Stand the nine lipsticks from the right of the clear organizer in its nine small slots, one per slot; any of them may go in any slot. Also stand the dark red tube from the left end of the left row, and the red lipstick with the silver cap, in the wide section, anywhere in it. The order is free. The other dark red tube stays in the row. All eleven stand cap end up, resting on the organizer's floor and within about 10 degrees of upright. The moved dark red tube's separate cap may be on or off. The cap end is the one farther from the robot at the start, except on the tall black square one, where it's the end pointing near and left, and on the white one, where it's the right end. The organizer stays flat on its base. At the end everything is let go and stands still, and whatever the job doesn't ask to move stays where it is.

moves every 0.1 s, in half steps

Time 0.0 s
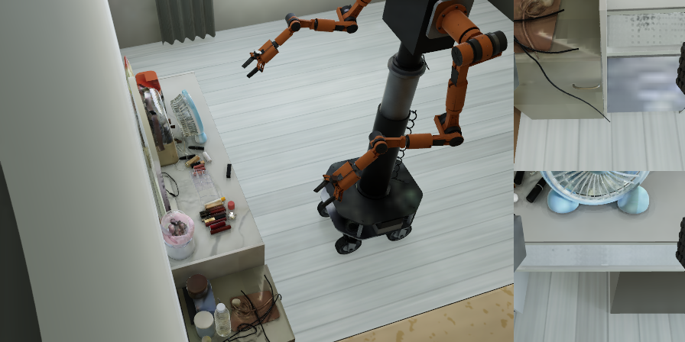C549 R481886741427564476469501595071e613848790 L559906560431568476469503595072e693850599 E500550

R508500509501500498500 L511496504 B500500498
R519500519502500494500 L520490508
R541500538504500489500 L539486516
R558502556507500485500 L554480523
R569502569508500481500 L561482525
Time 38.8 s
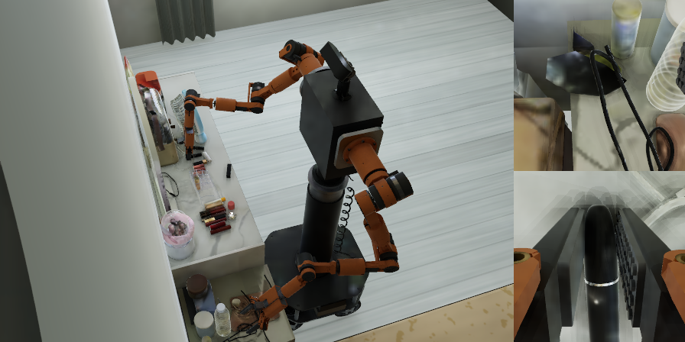C549 R412959667488599497477500597015e498884682 L485947445431568476470503595072e618895483 E500550

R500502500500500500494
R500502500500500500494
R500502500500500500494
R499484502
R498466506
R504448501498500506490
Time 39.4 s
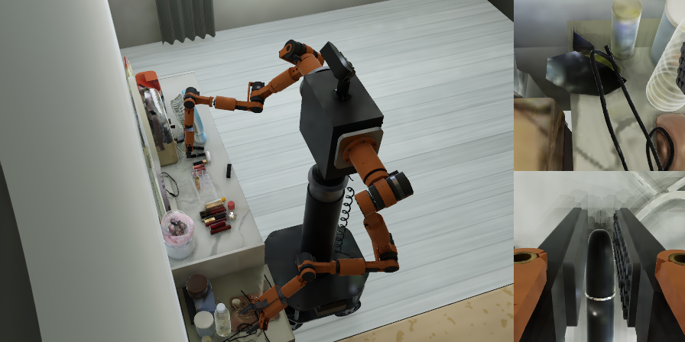C549 R412954668487599497476500597009e498884683 L485947445431568476470503595072e618895483 E500550

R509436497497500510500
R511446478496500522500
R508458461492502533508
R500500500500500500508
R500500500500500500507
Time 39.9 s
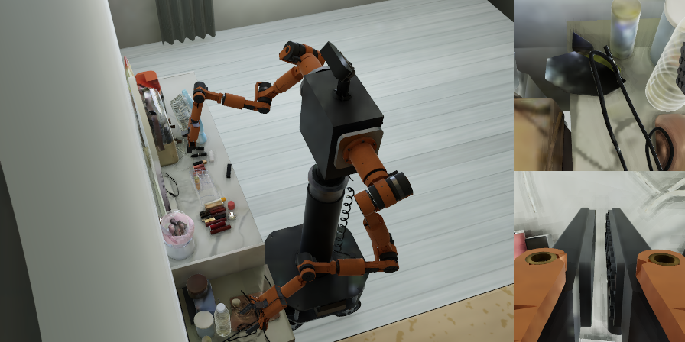C549 R413944664475597494477500597005e506887685 L485947445431568476470503595072e618895483 E500550

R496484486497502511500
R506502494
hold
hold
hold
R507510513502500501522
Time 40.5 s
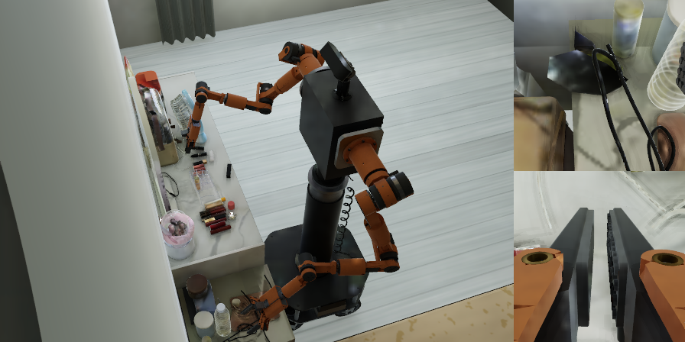C549 R413943663472596493477500597010e507888685 L486947444431568476469503595072e619895483 E500550

R513520525503500499522
R516522522503500490516
R514522517503500482505
R509520513505498478500
R507516511505498476500
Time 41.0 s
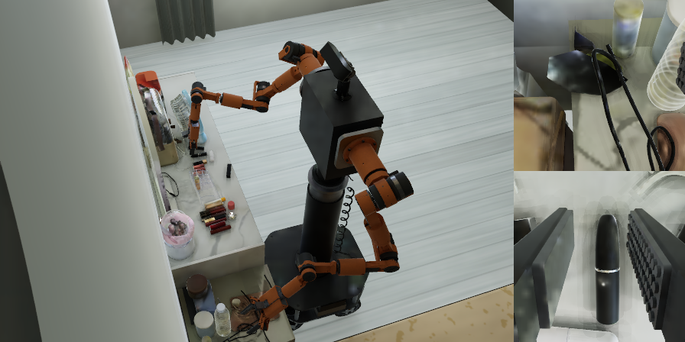C549 R417949668486599497476500597027e502885685 L486947445431568476469503595072e618895483 E500550

R505514504506500475500
R506514500506500475500
R504512501504500480500
R503510503503500484500
R501504502502500492500
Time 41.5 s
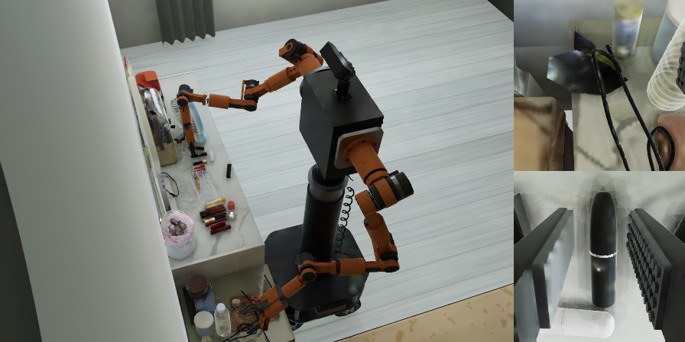C549 R419952669505600501476500597027e490880681 L486947445431568476469503595072e618895483 E500550

hold
hold
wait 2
R500510506500496500500
R500518513500494500500
R503526505
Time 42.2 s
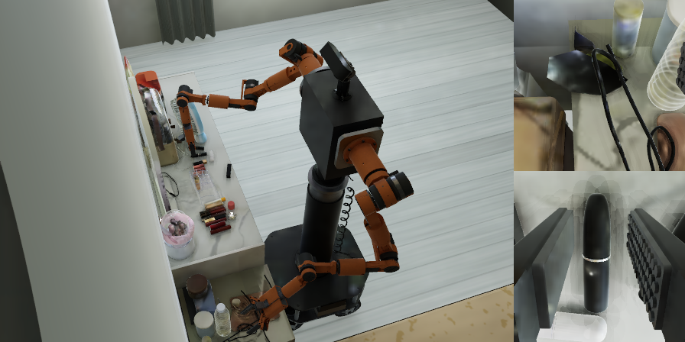C549 R418954670505600501474500597027e490880681 L486947445431568476469503595072e618895483 E500550

R503534497
R503530497
R502522499
R500512500500498500481
R500504500500498500481
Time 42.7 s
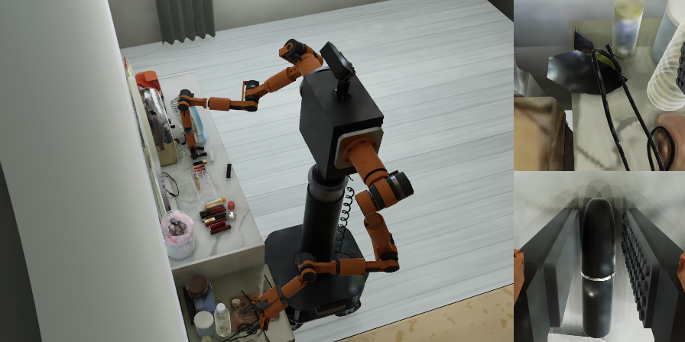C549 R419959670505600501473500596019e491880681 L486947445431568476469503595072e618895483 E500550

R500500500500500500487
R500500500500500500494
R498502499500500500494
R500502500500500500494
R498482501
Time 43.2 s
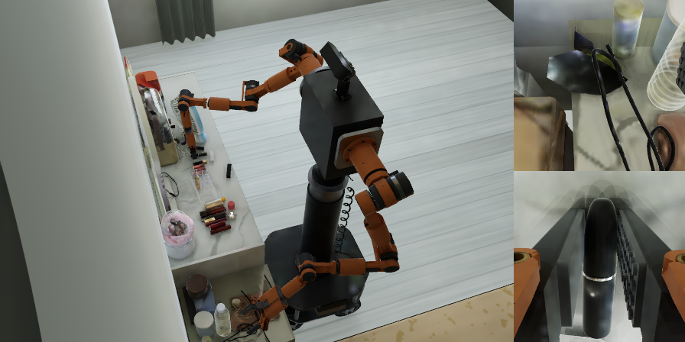C549 R419959670505600501473500596016e492880681 L486947445431568476469503595072e618895483 E500550

R493462504
R496446499499502504490
R500436494497502510490
R505450478494504525490
R508466467493506537490
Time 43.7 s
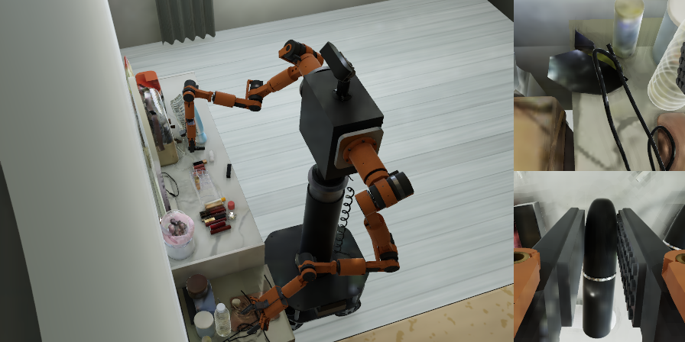C549 R418944667490600498476499597016e499883684 L486947444431568475469503595072e619895483 E500550

R512464462490506547490
R514460462490506553490
R518462464490508553490
R518462464488508553490
R522470457488504553490
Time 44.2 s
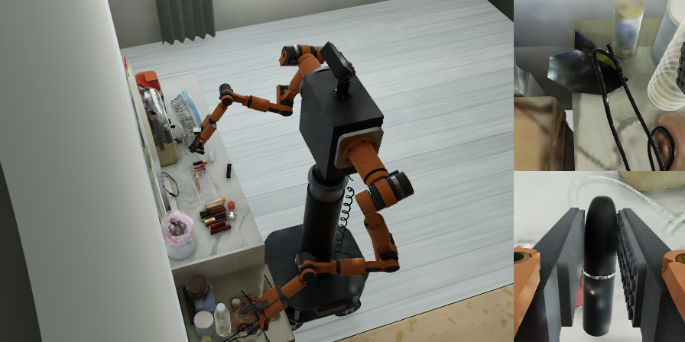C549 R420933656442581491483499599016e536893687 L486947444431568475469503595072e619895483 E500550

R526474451489502555490
R529480446490500553490
R532486445490500553490
R532486445490498553490
R534488444490496551490
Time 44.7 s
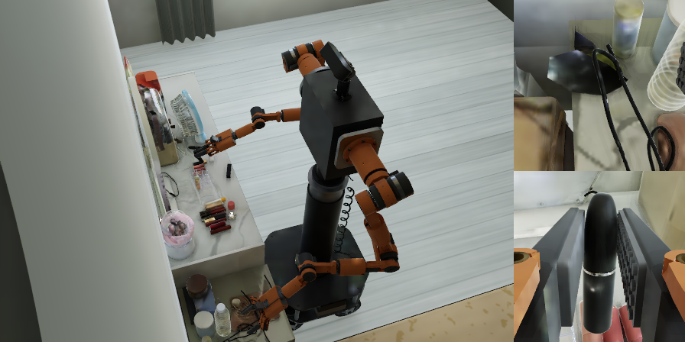C549 R427926641409539484483500598016e572890684 L486947444431568476469503595072e619895483 E500550

R523496446490490545490
R510496447491484541490
R500502454492476533490
R492510458493470523490
R487512473498480514490
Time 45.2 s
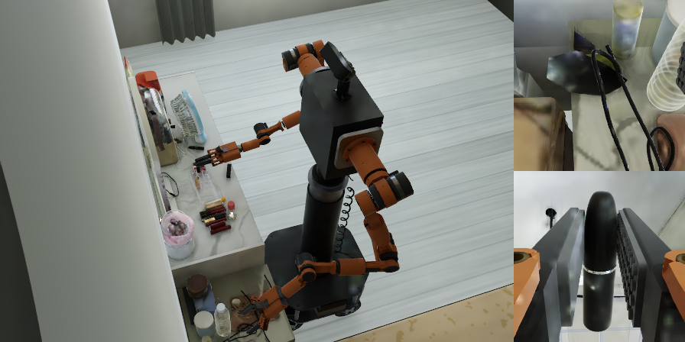C549 R428927629407509465465500594016e570890691 L486947445431568476470503595072e618895483 E500550

R487512479500492508490
R489512482
R491512482
R497508491
hold
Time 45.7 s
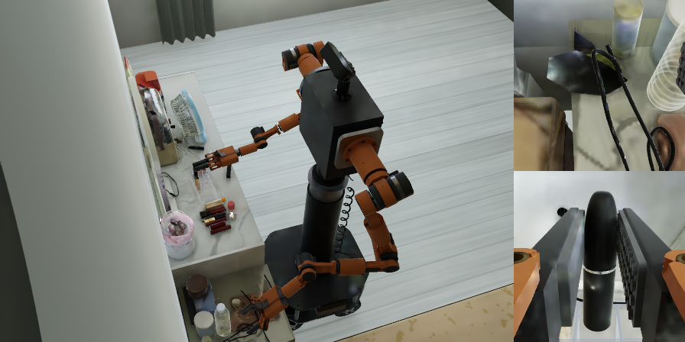C549 R426929625407506463462500593016e565891690 L486947445431568476469503595072e618895483 E500550

hold
hold
R497502497502498501490
R493506496
R493506496504500501490
R497508497
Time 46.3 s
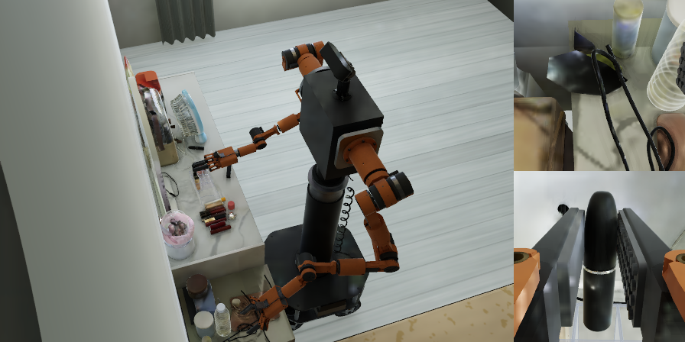C549 R425930624408507462462498592016e564892690 L486947445431568476469503595072e618895483 E500550

R498512499
R500508500
R500508500
R500510500
R500508500
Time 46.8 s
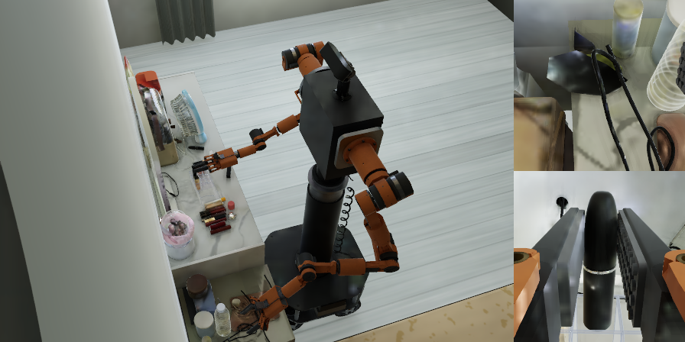C549 R425932624408507462462498592016e563892689 L486947445431568476469503595072e618895483 E500550

R500504500
hold
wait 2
R500514500
R500524500
R500536500
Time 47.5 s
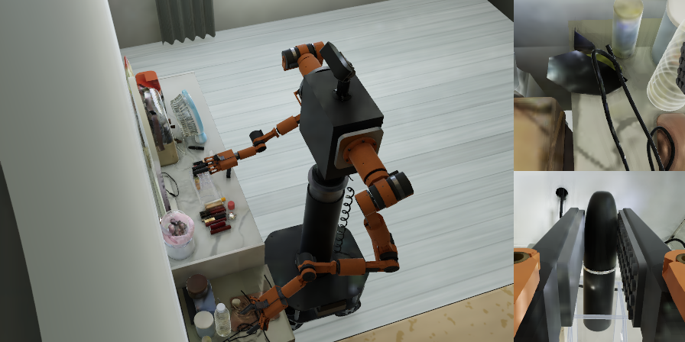C549 R425936624408507462462498592016e562893688 L486947445431568476469503595072e618895483 E500550

R500546500
R500538500
R499522497
R501510498500500500514
R500502500500500500507
